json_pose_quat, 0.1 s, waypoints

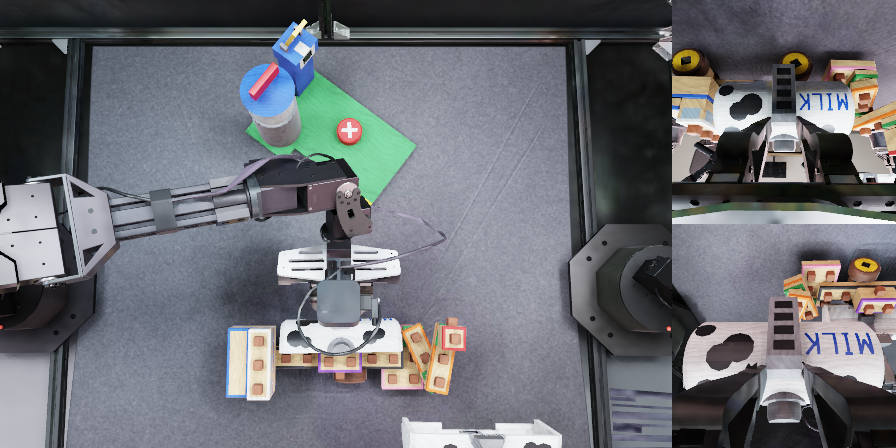R -205 -175 250, 57 0 -82, 1 100 1, 26. L -41 -15 126, -72 0 -70, 2 -100 -2, 26. Camera 2 -9 844, 12 0 -99, 0 -100 0
{"right": {"position": [-0.205, -0.175, 0.250], "rotation": [0.301, 0.007, 0.953, 0.004], "gripper": 0.026}, "left": {"position": [-0.041, -0.015, 0.126], "rotation": [0.006, -0.921, -0.011, 0.389], "gripper": 0.026}}

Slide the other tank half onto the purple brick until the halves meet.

{"right": {"position": [-0.204, -0.174, 0.250], "rotation": [0.299, 0.010, 0.954, 0.005], "gripper": 0.000}, "left": {"position": [-0.043, -0.015, 0.143], "rotation": [0.002, -0.922, -0.006, 0.388], "gripper": 0.000}}
